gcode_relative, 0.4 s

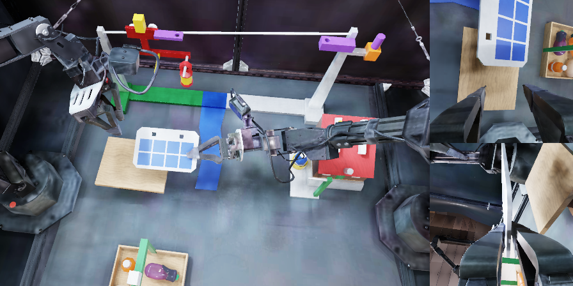R 72 87 168, -20 98 -7, 27 -1 -96, 4. L 97 237 228, -23 -43 -87, -94 -13 31, 38. Camera -230 25 838, 44 2 -90, 9 -100 2

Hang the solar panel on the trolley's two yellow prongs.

T1 G91 G1 X10.2 Y-32.9 Z46.6 A-0.2 B-22.5 C0.5 S0.0
T2 G91 G1 X16.9 Y-26.0 Z24.6 A-24.0 B17.2 C7.7 S29.8
